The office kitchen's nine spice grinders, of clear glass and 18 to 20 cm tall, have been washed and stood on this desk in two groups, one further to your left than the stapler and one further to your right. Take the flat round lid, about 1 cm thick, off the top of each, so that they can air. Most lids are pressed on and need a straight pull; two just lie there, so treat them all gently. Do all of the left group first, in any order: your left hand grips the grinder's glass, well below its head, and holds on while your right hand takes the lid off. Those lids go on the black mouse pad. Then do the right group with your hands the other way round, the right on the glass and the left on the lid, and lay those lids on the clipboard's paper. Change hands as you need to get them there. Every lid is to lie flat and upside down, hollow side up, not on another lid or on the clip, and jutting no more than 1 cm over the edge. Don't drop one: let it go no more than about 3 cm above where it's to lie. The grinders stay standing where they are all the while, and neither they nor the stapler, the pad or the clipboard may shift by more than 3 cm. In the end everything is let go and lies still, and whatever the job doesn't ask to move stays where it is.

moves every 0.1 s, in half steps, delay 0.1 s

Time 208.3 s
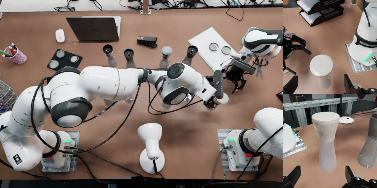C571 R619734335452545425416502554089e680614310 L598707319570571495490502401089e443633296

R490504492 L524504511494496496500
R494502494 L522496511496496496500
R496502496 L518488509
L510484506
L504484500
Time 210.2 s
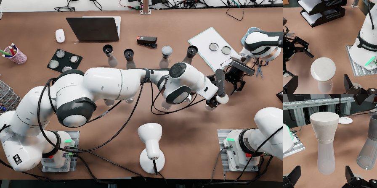C571 R618734333451546426417500556089e681614309 L601708320571570494492500400089e445637296

hold
hold
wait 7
R490510486 L506504500
R479520467 L510508498
R464532447 L520518499
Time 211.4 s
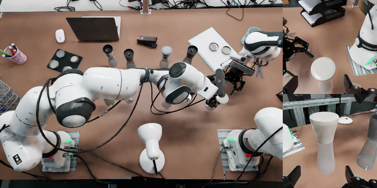C571 R617735333451546426417500555089e681614309 L601708320571570494492500400089e445636296

R454542427 L530526497
R460534435e514506496 L532526497
R460530437e518510497 L544532497
R462528441 L552536500
R468524449 L556538504
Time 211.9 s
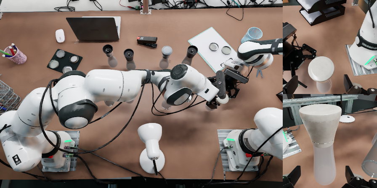C571 R610742323451546426417501555089e681615310 L602711318570571494492499400089e447639295

R473520453 L556538506
R483514465 L550534508
R489508476 L544528509
R494504484e522508491 L536522509
R496502486e524510489 L530516511
